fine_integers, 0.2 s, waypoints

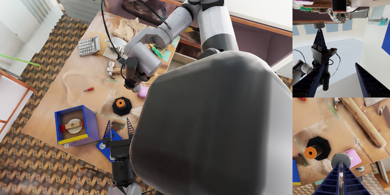R 272 -272 139, 22 -4 -98, -45 -89 -6, 10. L 281 -74 185, 42 -91 0, 91 42 0, 75. Camera 131 17 889, 9 -31 -95, -96 -29 0
27186,-27228,13922,-30259,7289,-3498,988,28127,-7385,18506,8872,13820,-8858,7464

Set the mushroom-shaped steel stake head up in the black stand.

28184,-25348,15045,-30098,7571,-3347,0,28136,-7394,18524,8873,13814,-8857,7466
